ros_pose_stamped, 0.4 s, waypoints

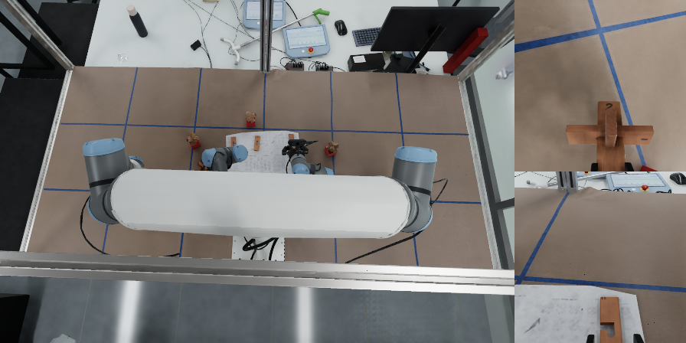R 473 -173 71, 72 3 -69, 6 -100 2, 38. L 352 266 103, 14 56 -82, 35 75 57, 28. Camera -181 -4 1635, 30 1 -95, 3 -100 -1
right_pose: {position: {x: 0.4726, y: -0.1729, z: 0.0714}, orientation: {x: -0.918, y: -0.034, z: -0.394, w: 0.001}}
right_gripper: {position: 0.0384}
left_pose: {position: {x: 0.3521, y: 0.2658, z: 0.1032}, orientation: {x: 0.189, y: 0.934, z: 0.302, w: 0.013}}
left_gripper: {position: 0.0276}

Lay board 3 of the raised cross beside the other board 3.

right_pose: {position: {x: 0.4725, y: -0.1728, z: 0.0717}, orientation: {x: -0.917, y: -0.034, z: -0.398, w: 0.003}}
right_gripper: {position: 0.0381}
left_pose: {position: {x: 0.3520, y: 0.2645, z: 0.1465}, orientation: {x: 0.190, y: 0.934, z: 0.301, w: 0.014}}
left_gripper: {position: 0.0004}
